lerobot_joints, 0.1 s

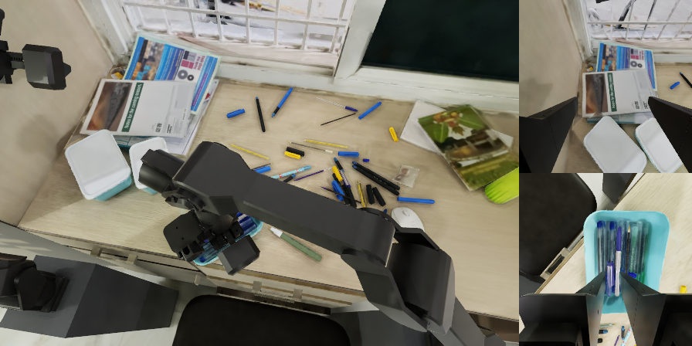R joints 71 136 127 -77 0 -61, 156 54 87, 2 7 -100, 75 66 6, 17. L joints 0 71 73 -44 -1 1, 355 399 276, 74 2 -67, 0 -100 -2, 86. Camera 15 -43 600, 48 6 -88, 13 -99 0
{"right_j1.pos": 71.0, "right_j2.pos": 135.6, "right_j3.pos": 126.8, "right_j4.pos": -77.1, "right_j5.pos": -0.1, "right_j6.pos": -60.8, "right_grip.pos": 19, "left_j1.pos": 0.1, "left_j2.pos": 71.0, "left_j3.pos": 72.7, "left_j4.pos": -43.9, "left_j5.pos": -0.8, "left_j6.pos": 1.0, "left_grip.pos": 100}

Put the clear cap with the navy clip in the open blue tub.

{"right_j1.pos": 70.9, "right_j2.pos": 126.3, "right_j3.pos": 119.3, "right_j4.pos": -78.9, "right_j5.pos": -0.1, "right_j6.pos": -60.5, "right_grip.pos": 20, "left_j1.pos": 0.1, "left_j2.pos": 71.0, "left_j3.pos": 72.7, "left_j4.pos": -43.9, "left_j5.pos": -0.8, "left_j6.pos": 1.0, "left_grip.pos": 100}
